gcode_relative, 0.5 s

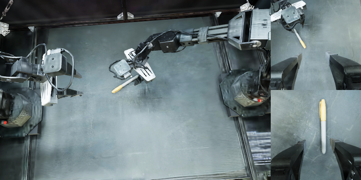R 93 -5 61, -21 36 -91, 86 50 0, 46. L 6 162 266, 1 -70 -71, -100 -2 0, 47. Camera -235 3 863, 33 -2 -94, -9 -100 -1

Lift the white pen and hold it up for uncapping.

T1 G91 G1 X3.5 Y6.5 Z-9.9 A0.0 B0.0 C0.0 S45.4
T2 G91 G1 X0.0 Y-0.2 Z0.0 A0.0 B0.0 C0.0 S45.7
